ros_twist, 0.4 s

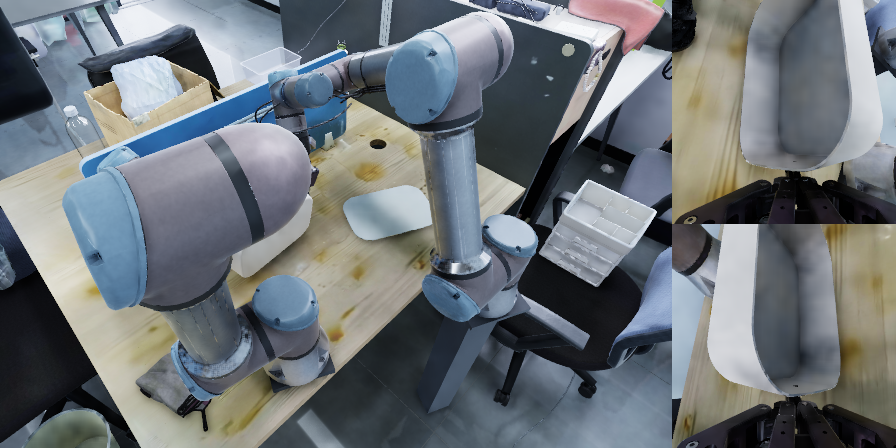R 367 104 110, -50 1 -87, 78 45 -44, 0. L 231 345 110, -24 -43 -87, -78 -44 44, 0. Camera -408 281 862, 64 -22 -74, -33 -94 -1

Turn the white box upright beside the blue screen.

right_twist: {linear: {x: 0.021, y: -0.048, z: 0.008}, angular: {x: 0.05, y: -0.11, z: 0.01}}
right_gripper: {position: 0.000}
left_twist: {linear: {x: 0.024, y: -0.048, z: 0.009}, angular: {x: 0.06, y: -0.10, z: -0.01}}
left_gripper: {position: 0.000}
